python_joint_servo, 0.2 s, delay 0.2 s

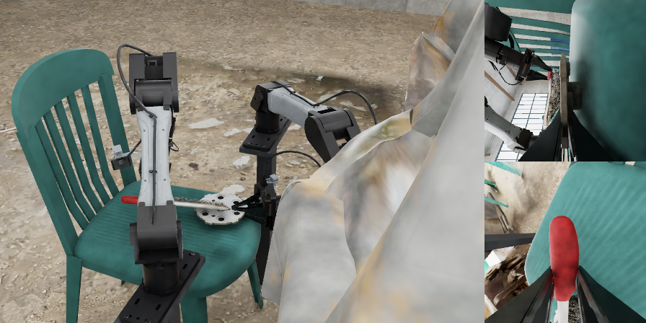R joints 115 145 107 -83 -13 -97, -182 -12 482, 1 -54 -84, -48 74 -47, 30. L joints -45 172 69 -78 69 -90, -3 92 423, -91 -41 1, -1 1 -100, 5. Camera 415 -1039 1296, -29 80 -52, 94 34 0
right.servo_j([2.012, 2.528, 1.876, -1.446, -0.225, -1.696])
right.gripper.move(0.030)
left.servo_j([-0.783, 3.000, 1.204, -1.360, 1.203, -1.567])
left.gripper.move(0.005)

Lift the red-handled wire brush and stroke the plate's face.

right.servo_j([2.048, 2.227, 1.465, -1.123, -0.183, -1.494])
right.gripper.move(0.000)
left.servo_j([-0.783, 3.002, 1.205, -1.341, 1.199, -1.572])
left.gripper.move(0.000)
